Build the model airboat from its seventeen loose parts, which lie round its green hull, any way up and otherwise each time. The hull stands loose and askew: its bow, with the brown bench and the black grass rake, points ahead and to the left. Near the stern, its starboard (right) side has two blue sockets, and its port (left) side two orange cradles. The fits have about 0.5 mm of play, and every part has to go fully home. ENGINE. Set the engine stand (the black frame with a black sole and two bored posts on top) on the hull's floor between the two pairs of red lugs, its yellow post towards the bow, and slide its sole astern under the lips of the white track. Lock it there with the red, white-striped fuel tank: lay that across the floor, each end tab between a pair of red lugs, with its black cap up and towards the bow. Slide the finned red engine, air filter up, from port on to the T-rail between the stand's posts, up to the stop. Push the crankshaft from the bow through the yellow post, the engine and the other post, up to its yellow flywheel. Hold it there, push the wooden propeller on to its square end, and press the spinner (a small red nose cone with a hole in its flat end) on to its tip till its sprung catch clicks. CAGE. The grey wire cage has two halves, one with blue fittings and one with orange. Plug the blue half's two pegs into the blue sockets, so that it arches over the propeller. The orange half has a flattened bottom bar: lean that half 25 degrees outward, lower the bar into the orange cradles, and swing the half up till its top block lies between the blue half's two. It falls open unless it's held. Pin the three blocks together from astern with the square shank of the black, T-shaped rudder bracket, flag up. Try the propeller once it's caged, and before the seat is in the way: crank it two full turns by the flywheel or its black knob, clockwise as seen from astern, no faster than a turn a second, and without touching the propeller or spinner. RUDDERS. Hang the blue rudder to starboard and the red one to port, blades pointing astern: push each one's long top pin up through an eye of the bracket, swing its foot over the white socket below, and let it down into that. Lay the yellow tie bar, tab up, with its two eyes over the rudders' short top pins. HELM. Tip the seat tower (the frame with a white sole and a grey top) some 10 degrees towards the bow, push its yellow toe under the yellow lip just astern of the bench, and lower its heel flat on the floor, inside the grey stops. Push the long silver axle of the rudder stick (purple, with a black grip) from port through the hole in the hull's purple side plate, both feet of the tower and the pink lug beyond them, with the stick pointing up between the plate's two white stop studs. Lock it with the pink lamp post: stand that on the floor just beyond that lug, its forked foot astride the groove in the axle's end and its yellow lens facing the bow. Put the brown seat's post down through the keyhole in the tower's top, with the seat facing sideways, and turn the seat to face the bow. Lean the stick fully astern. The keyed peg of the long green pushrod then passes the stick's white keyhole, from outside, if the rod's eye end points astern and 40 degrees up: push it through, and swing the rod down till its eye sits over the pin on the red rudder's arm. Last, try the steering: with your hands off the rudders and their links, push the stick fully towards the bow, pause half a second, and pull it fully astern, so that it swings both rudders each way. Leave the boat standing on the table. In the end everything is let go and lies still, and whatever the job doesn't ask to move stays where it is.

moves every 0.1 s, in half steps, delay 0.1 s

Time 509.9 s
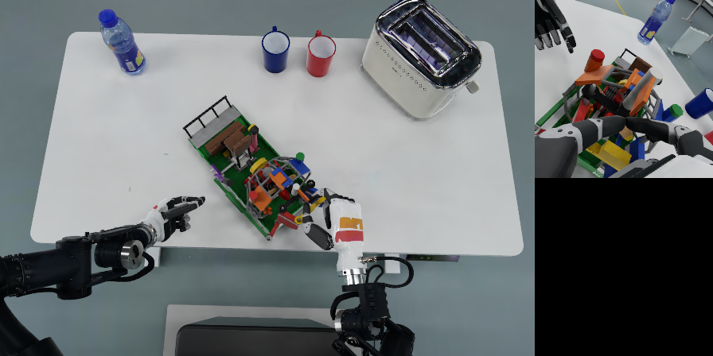C574 R524704295430543556539457582000e586711196 L464733304592519534467584543026e400647253

Re473512479 L472470507527522517500
Re465514474 L474470505525522517500
L474470507525522517500
L474470507525522517500
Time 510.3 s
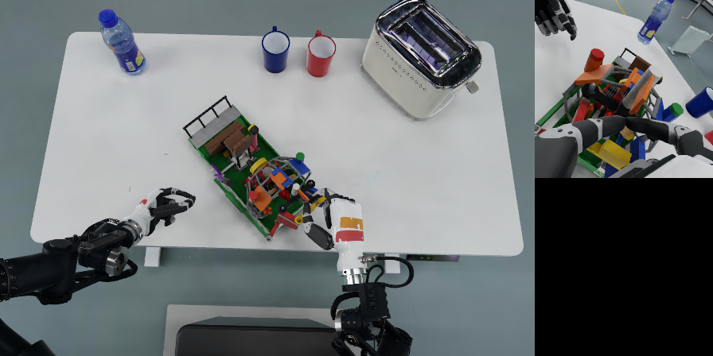C574 R524704295430543557540457581000e582712194 L459728304594525522467570563026e398643251

L474470507527522517500
Re473510481 L474470507527522517500
Re471510481 L472472505525522517500
L474470507525522517500
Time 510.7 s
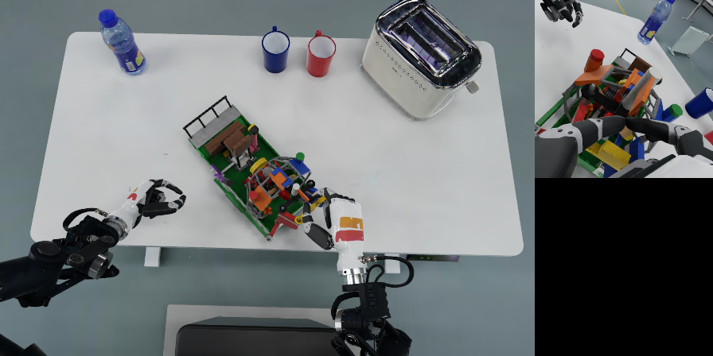C574 R524704295430543556539457582000e581713193 L454723305593535510471554579026e396639248

L472470509527522517500
L472470507527522517500e483488475
L472470507527522517500e483488475
L468472507525520517500
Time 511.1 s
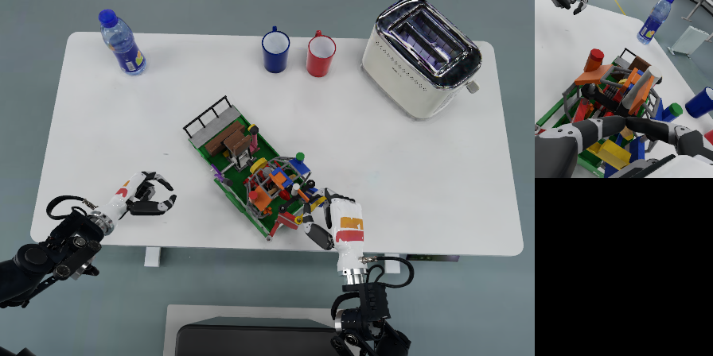C574 R524704295430543556539457582000e579713192 L450718305589545501481535592026e394635244

L470472507525522519500
Re488504493 L472470507527522517500
Re488504493 L474470507527522517500
L472472507525522517500
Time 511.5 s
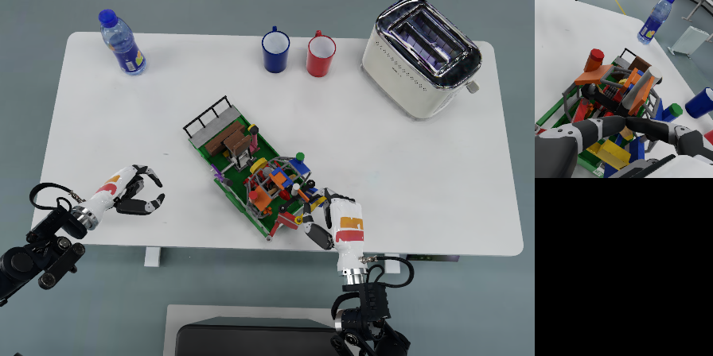C574 R524704295430543556539457581000e578713191 L445714305582557495494517598026e393633241

L472470509527522517500
L472472507527522519500e481498471
L472472505527522519500e479502469
L464474506525520517500
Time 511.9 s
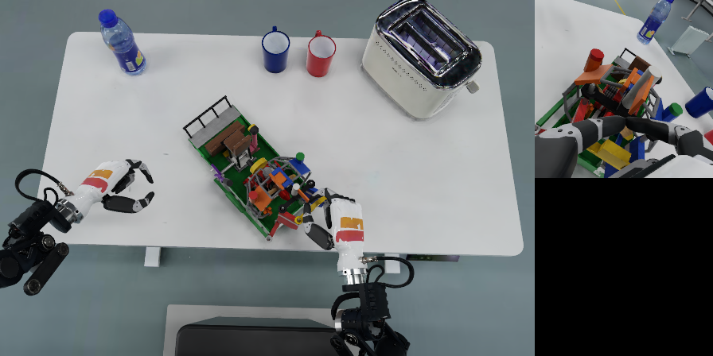C574 R524704295430543556539457582000e578714191 L442709306574567493510500600026e391632238

L466476503523520517500
L472474505523520515500
L478478505521516513500
L480482505517512511500e485508481
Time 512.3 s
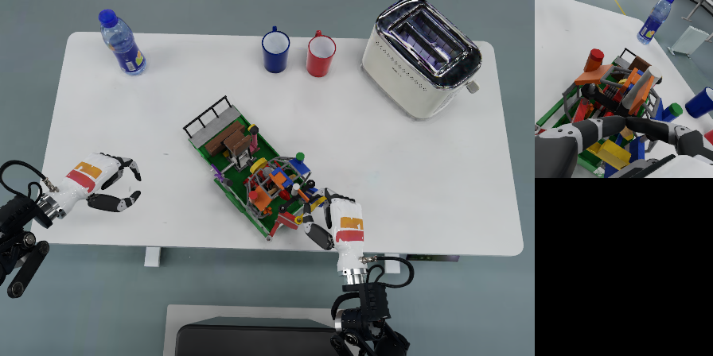C574 R524704295430543556539457581000e577714191 L436704306563577494527486595026e389631234

L488488505510506506500e485512481
L482498501506502504500
L484500497506506506500
L488490503508508506500
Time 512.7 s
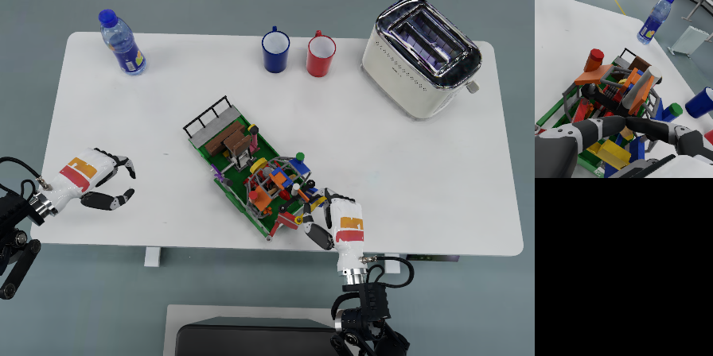C574 R524704295430543556539457581000e577714191 L435702306560580495533481593026e387632231

L488490503508508508500
L488488503510508508500e489508486
L490490502508506504500e489512484
L486504499
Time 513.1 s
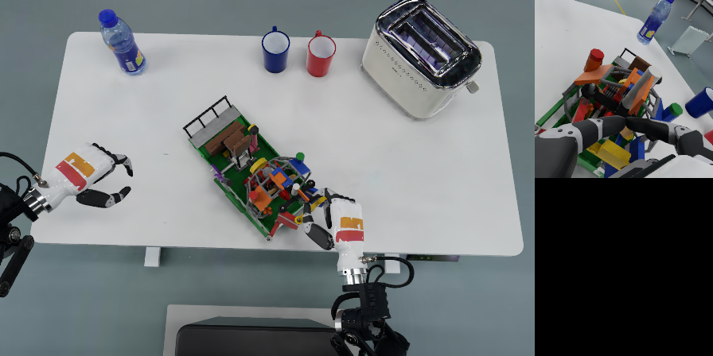C574 R524704295430543556539457581000e577714191 L434699307556583497540476588026e386633230

L492506496
hold
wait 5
R488506509
R481512517
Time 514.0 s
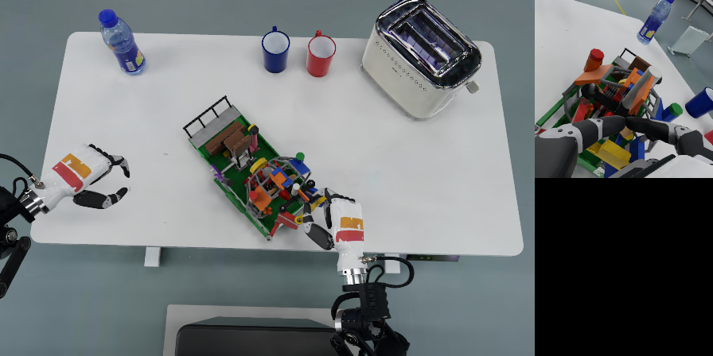C574 R524704296430543557539457581000e577714191 L432700306555583497540477589026e386634229

R481510515
R485506513
R486504511
R488502511
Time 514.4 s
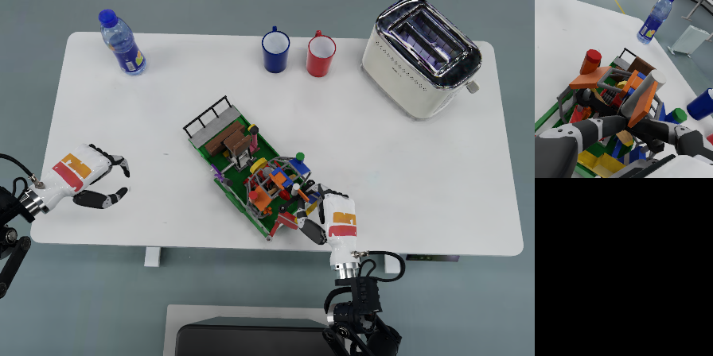C574 R521706299430543557539457581000e574715194 L432700306555583497540477589026e386634229

R490500508
R492498508e507498518
R494500508e509498518
R494500506
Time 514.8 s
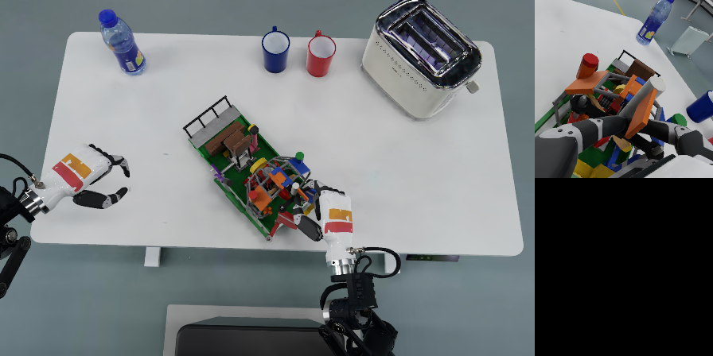C574 R519705300430543557539457581000e574715196 L432700306555583497540477589026e386634229

R496502504
hold
hold
R500502498
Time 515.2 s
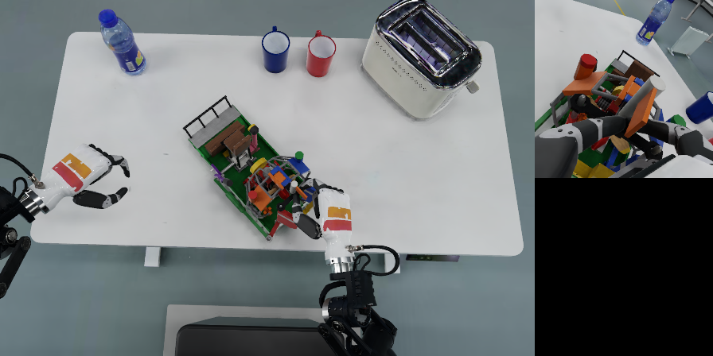C574 R519705301430543557539457581000e574715197 L432700306555583497540477589026e386634229

hold
R502500498
R502500498
R504500496
R504500496
R504500496
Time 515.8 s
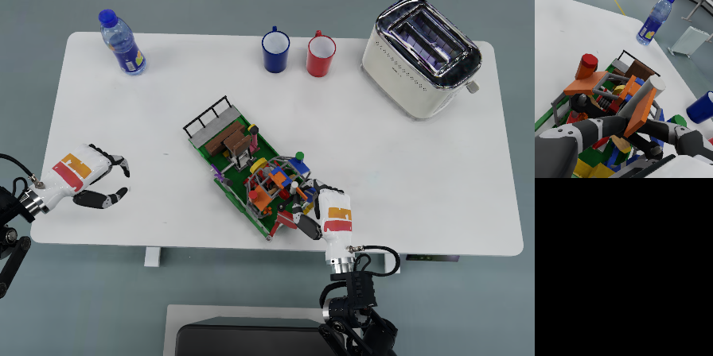C574 R519705300430543557539457581000e575715197 L432700306555583497540477589026e386634229

hold
hold
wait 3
R516494491 L526514503506494492500
R529488483500498498500 L552526504511486483500
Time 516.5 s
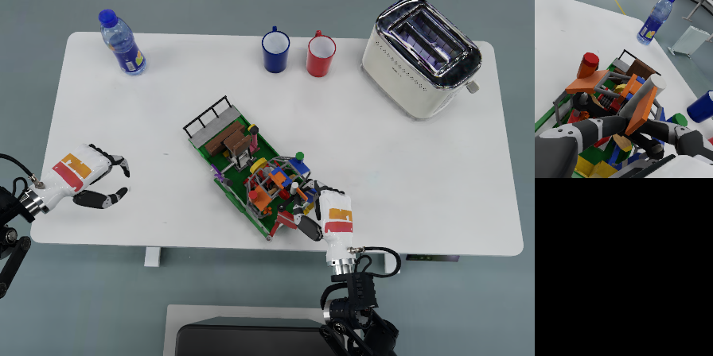C574 R520705300430543556539457582000e576714196 L433700307556583499539474589026e386634230

R531486483 L560538495505488484500
R542490492498490490500 L562542493505490482500
R556494500493482484500 L566542497507488480500e503560532
R560490505495484482500e552474504 L562548491503490484500e484586505
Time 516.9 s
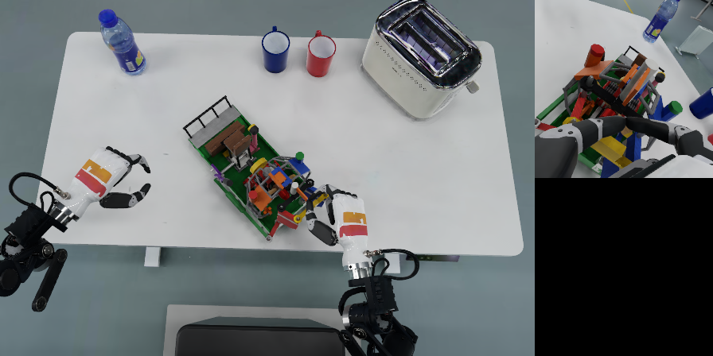C574 R529704297428549549531459586000e585711194 L447702310568572515525458588026e386642235

R556490506495484482500e544474506 L549564486499486484500
R558492505493482484500 L545576484497482480500
R556494508495484482500 L545578480497484480500
R558496509495484482500 L553580480497482478500e514660457
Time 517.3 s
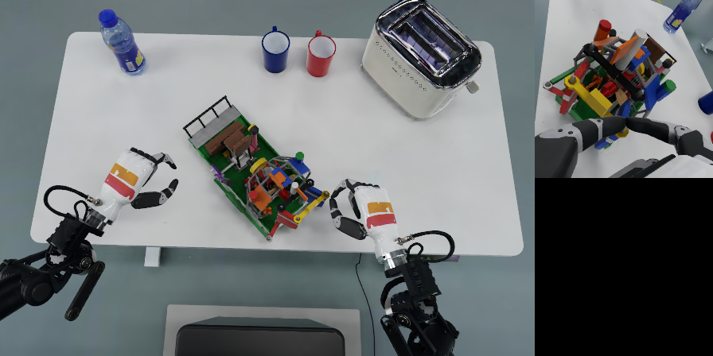C574 R538702297428557539517460590000e595705196 L457705311573563525515450585026e385660234

R558496509493482482500 L559584479497482476500
R558494509493486482500 L559580477495486478500
R556494510493484482500 L566560487501488478500
R560494509493480482500 L570548493505486476500
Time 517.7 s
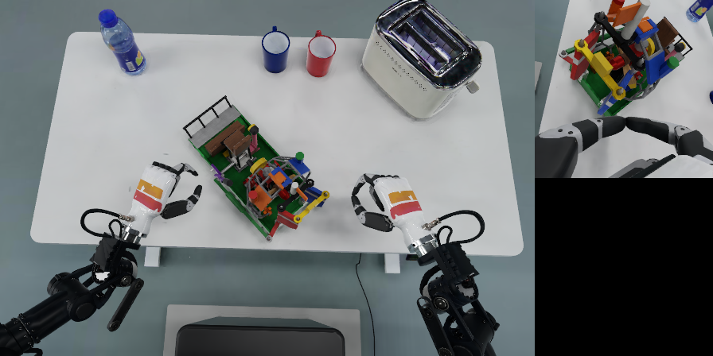C574 R549702298431568524498465594000e606694199 L468715311578550538497443582026e393689226

R558494509495484482500 L568548491501488478500
R560494509493484482500 L544534488497494484500
R556494508491484484500 L518514491498498492500e535536468
R554492510493486484500 L504506496e521524471
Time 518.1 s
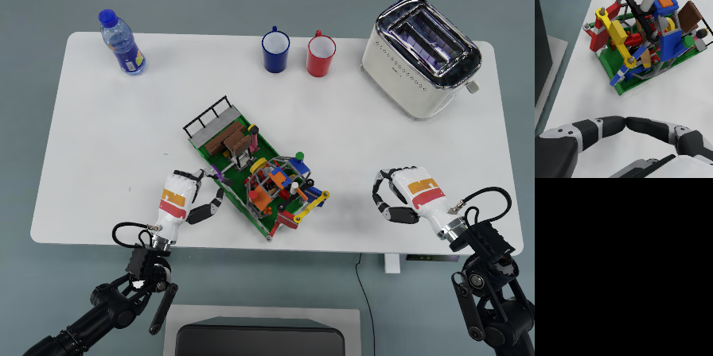C574 R561701299437577512482471594000e612685203 L476720311580542543487442580026e404704220

R530496507498492490500 L506512492
R526496507498494492500 L504508496
R524498503496492492500 L502504498e517516477
R528496505498492492500 Le523520471
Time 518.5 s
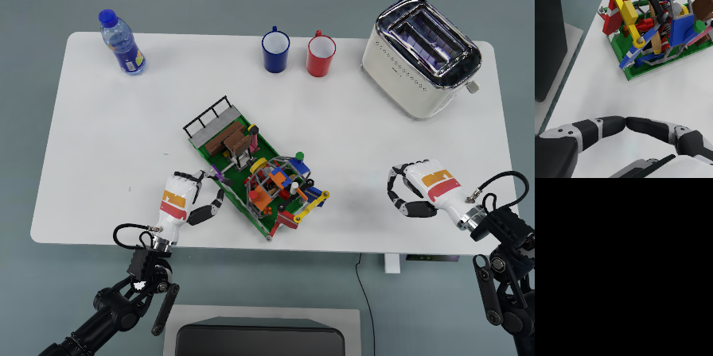C574 R565701300441581506475475593000e615680206 L476721310580542543486443581026e406706217

R522498505498494494500 L506508494
R518500505498496496500
R514498503498496496500 Le523518475
R514498501498496496500 Le529522469
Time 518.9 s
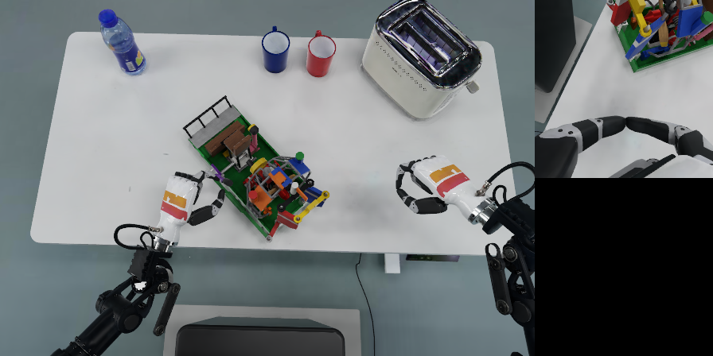C574 R569700300444583502470477593000e616677208 L476721310580542543486443581026e409708215

R514498501500496494500 L504508494
R514500503500496494500
R510500504 L494498502
R506500502 L496498502e521512481
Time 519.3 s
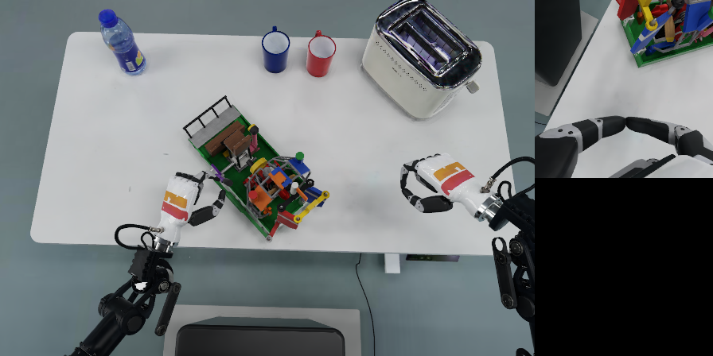C574 R572700301446584500466479592000e616674210 L476721310580541543486443581026e412711211

Re504488500 Le519512483
Re504490500 L504504498
hold
L496498502
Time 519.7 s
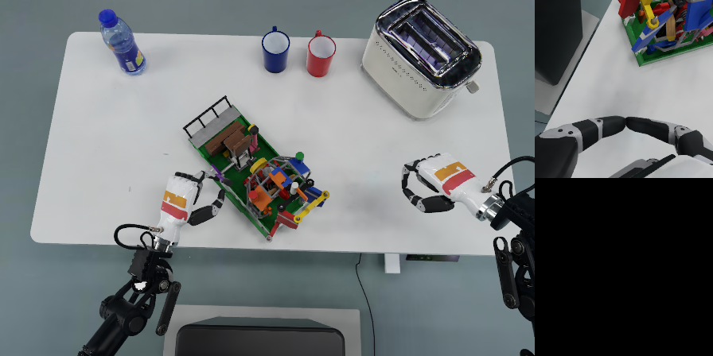C574 R572700301447585499466479592000e617673210 L477722309580542542486444581026e413712210

hold
hold
hold
hold
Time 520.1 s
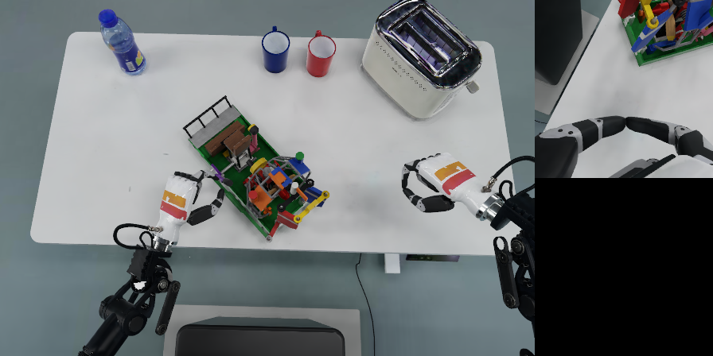C574 R572700301447585500466479592000e617673210 L476721310580542543486443581026e414712210

hold
L510504506
L518508509
L521508511
L514504509
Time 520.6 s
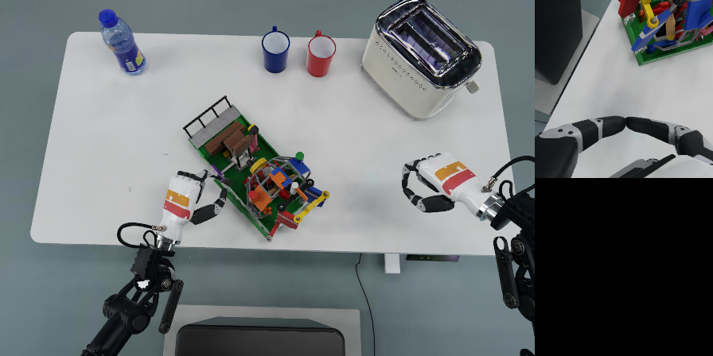C574 R572700301447585500466479592000e617673210 L479723311580542543486444581027e416713211

L512504507e520508501
L512504507e520508499
L512504505
L512506505
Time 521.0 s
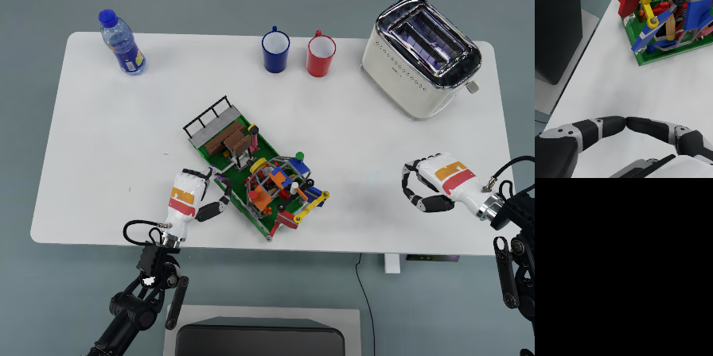C574 R572700301447585500466479592000e617673210 L480724312580542543486443581027e419714212

L510504506
L510502504
L506498502
L502498502
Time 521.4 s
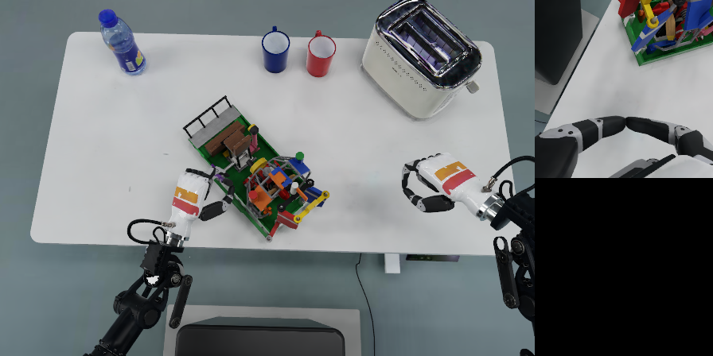C574 R572700301447585500466479592000e617673210 L482725313580542543486444581027e420714212

L502498502500500502470
L502498502500500502470
L502498500500500500491
L500498500500500500491
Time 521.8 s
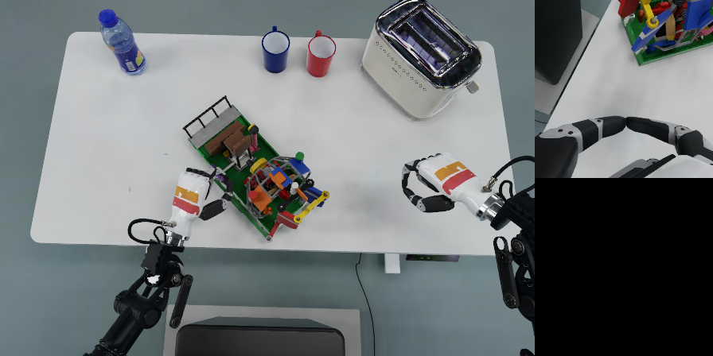C574 R572700301447585500466479592000e617673210 L482725313580542543486444581013e420714213

L500500500500500500491
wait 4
L490494510490500490491
L481486521477500481491
L475484527473500479491
L473486529475500479491
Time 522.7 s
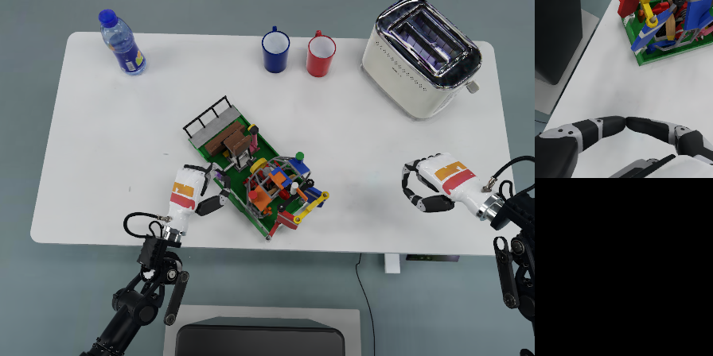C574 R572700301447585500466479592000e617673210 L480723316585538537481457588013e419714214

L473488529475498479491
L473490529473498479491
L471494531473500479491e481486527
L471496531475500479491e479484529
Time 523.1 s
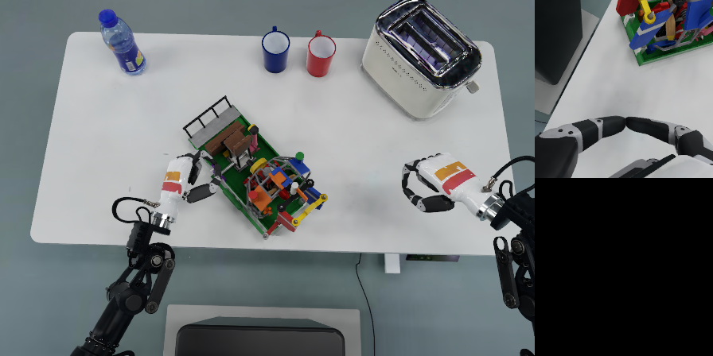C574 R572700301447585500466479592000e617673210 L474721322591529531475479595013e417712217

L471498531475500481491
L471500531473500479491
L471504533473498479491
L471506531473498479491
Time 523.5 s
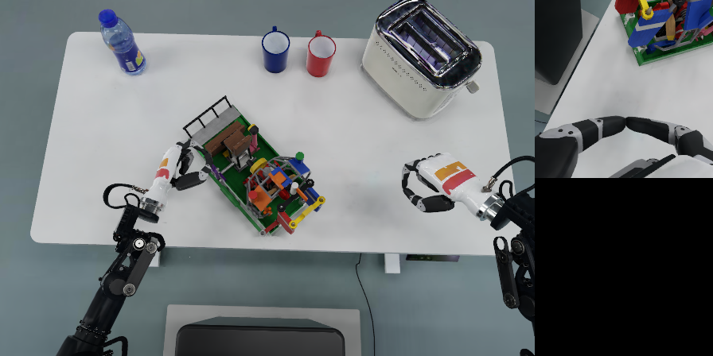C574 R572700301447585500466479592000e617673210 L470721327594521526474499596012e416710222

L473510531475500479491
L475510527477500481491
L481508521483498489491
L485508517488498491491
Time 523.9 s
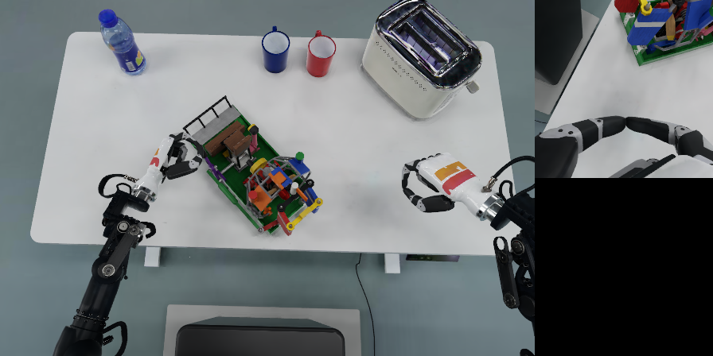C574 R572700301447585500466479592000e617673210 L465723333597511523475521595012e416708227

L485508515488500491491
L487508515488500491491
L489506513490498492491
L490506510492498494491
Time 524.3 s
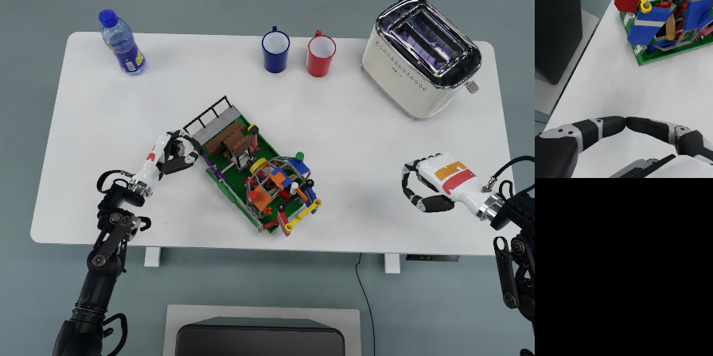C574 R572700301447585500466479592000e617673210 L463725335597506522477530593012e416707230

L490506508492498494491
L490506508492500492491
L490506508492500492491
L492504506496498496491
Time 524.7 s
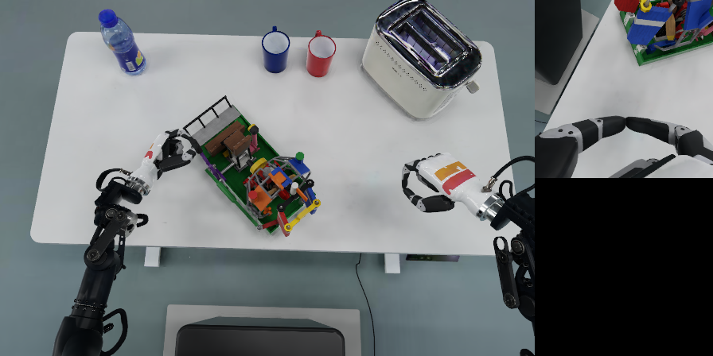C574 R572700301447585500466479592000e617673210 L462726337598503522479536591012e417707231

L496502504
L496502504e492494502
L496502502e492494502
L494502502
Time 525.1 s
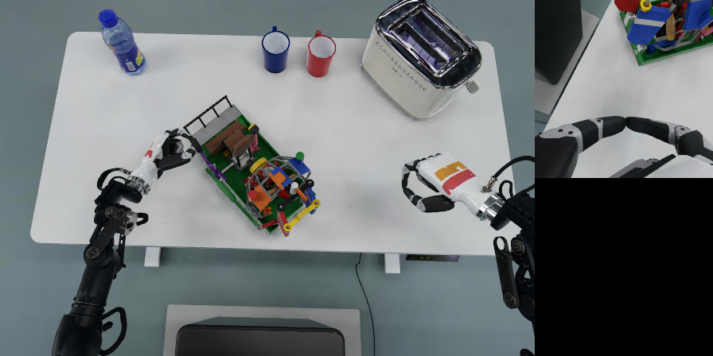C574 R572700301447585500466479592000e617673210 L462726337597502522479536591012e416706232

L494502500
L496502500
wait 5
L508494492510500510492
L517486481523502521492
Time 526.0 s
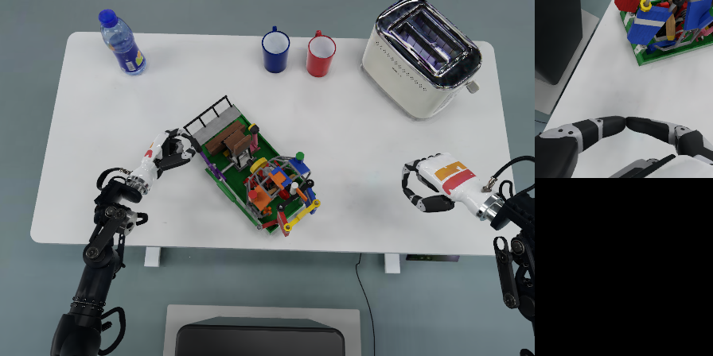C574 R572700301447585500466479592000e617673210 L462726337597505523477533591012e416706231

L523484473527502523492
L525484471527502523492
L527486469527502521492
L527488469527502521492
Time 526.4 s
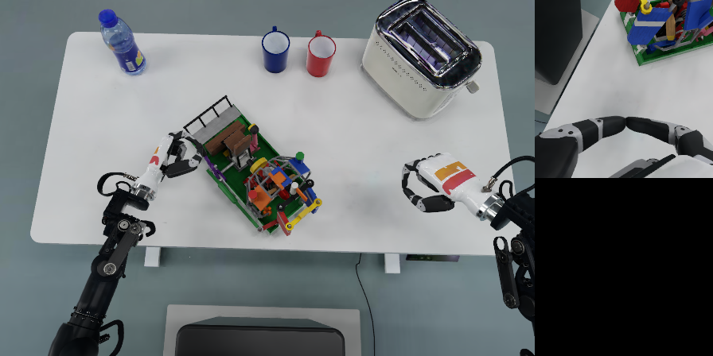C574 R572700301447585500466479592000e617673210 L466723332596516524474513596012e414708227

L529492467527502521492
L529494467527500521492
L529498467527500521492
L531500467527502521492
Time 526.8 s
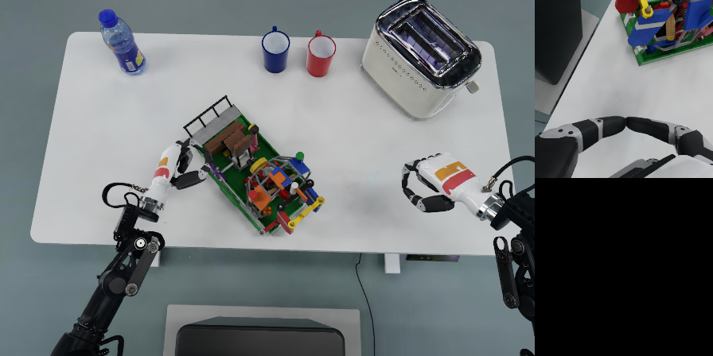C574 R572700301447585500466479592000e617673210 L471721326591528529474486596012e414710222

L531504467527502521492
L531506467527502521492
L529508467525502521492
L527510471523500519492
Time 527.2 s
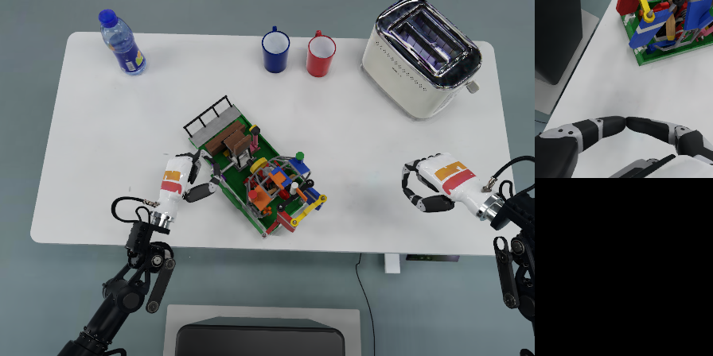C574 R572700301447585500466479592000e617673210 L476721320587536534478466591012e415711218

L519508479515500511492
L517508483510502508492
L517508483512502509492
L517508485510502510492
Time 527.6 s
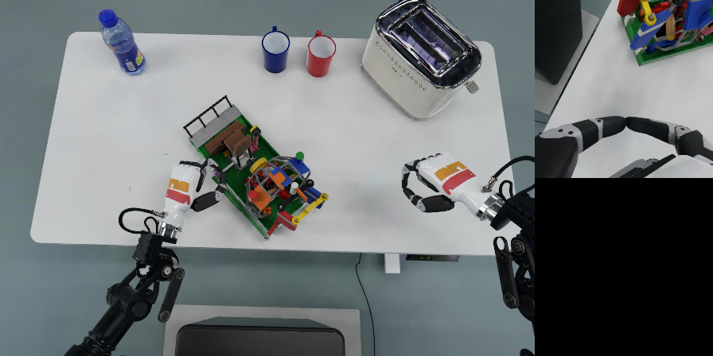C574 R572700301447585500466479592000e617673210 L479723316583540539482453586012e416712216

L515506487508502508492
L514506489508502506492
L514508489506502506492e519510487
L514508489506502506492e521510485
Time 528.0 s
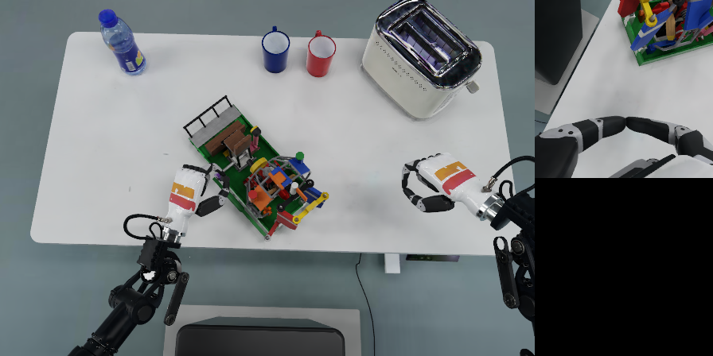C574 R572700301447585500466479592000e617673210 L481724314580543542486445582012e417712215

L513508487506500504492
L512506491
L508504496
L508502496
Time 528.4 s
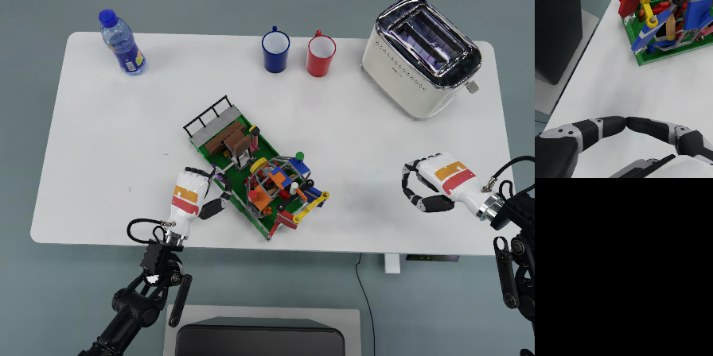C574 R572700301447585500466479592000e617673210 L481724313579543544487442580012e419713214

L508502496
L508502496
L508502496
L506502496
L506502498
L504502498
